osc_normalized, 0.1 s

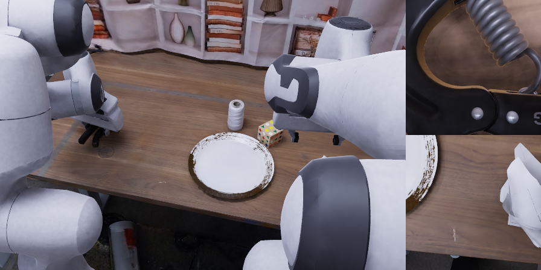R 352 -235 290, 0 -1 -100, 11 -99 1, 78. L 486 402 46, 0 0 -100, -16 -99 0, 55. Camera -262 -118 897, 68 16 -72, 22 -97 0

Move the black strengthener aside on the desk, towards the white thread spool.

[0.064, 0.019, -0.034, 0.000, 0.001, 0.055, -1.00, 0.041, -0.075, 0.015, -0.001, 0.005, 0.041, -0.33]
